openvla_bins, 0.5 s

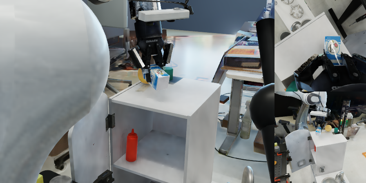R 52 -42 901, 15 99 8, -88 17 -44, 36. Camera 341, 0 -94 -35

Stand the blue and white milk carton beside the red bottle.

125 128 121 137 130 134 1
